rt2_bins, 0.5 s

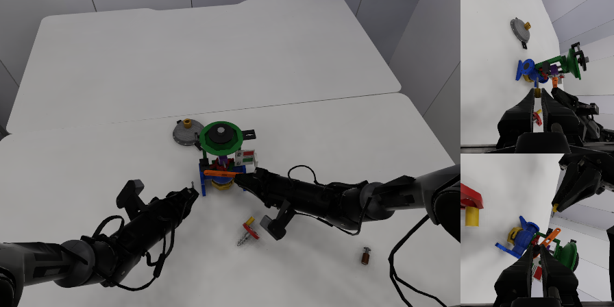R 379 -21 99, 55 76 -35, -1 43 90, 10. L 352 92 104, 71 -55 -44, 7 -57 82, 10. Camera 14 44 688, 60 -6 -80, -10 -99 0

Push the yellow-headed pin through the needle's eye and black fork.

0 128 128 128 128 128 128 255 126 113 128 120 124 127 255
